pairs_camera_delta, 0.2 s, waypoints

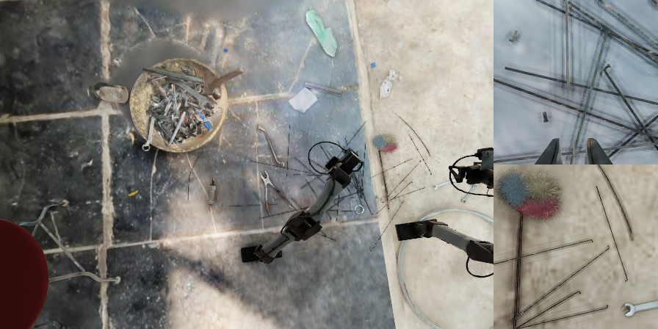R 874 8 1039, -6 -37 93, 99 -15 0, 98. L 439 -1 1251, 28 -22 93, 76 64 -8, 14. Camera 1343, 0 -14 -99

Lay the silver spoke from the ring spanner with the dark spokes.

done
